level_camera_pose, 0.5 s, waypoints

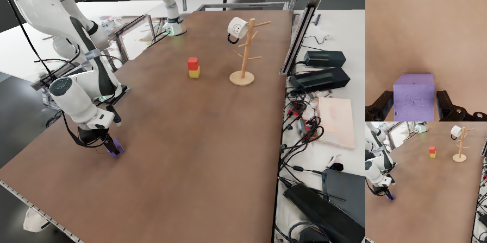R -400 605 399, 0 100 2, 60 2 -80, 64. Camera 642, -9 75 65, 99 12 0
R400651350500600502560502420064

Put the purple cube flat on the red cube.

R400657349500600501560501420060
